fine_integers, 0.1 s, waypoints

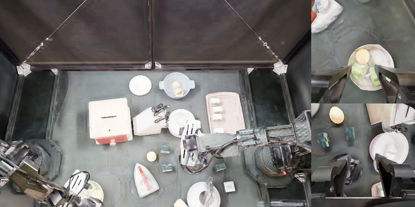R 55 -101 123, 25 17 -95, 96 -18 22, 43. L -120 235 85, -3 -36 -93, -88 45 -15, 42. Camera -169 1 1036, 38 -1 -92, -2 -100 1
5497,-10080,12293,23409,19873,4689,4335,-12003,23477,8481,14794,-24895,4394,4215

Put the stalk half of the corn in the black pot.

3065,-6174,11908,23476,19743,4687,4375,-11711,23809,7199,15071,-25245,4173,4234
